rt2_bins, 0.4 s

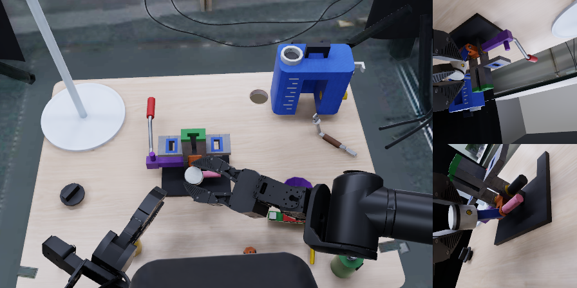R 443 21 119, 53 73 -42, -84 39 -38, 38. L 386 95 138, 85 -47 -24, 11 -30 95, 31. Camera 19 0 906, 54 -3 -84, -5 -100 0

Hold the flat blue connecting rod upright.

0 140 128 132 129 163 127 255 113 123 131 191 98 113 179
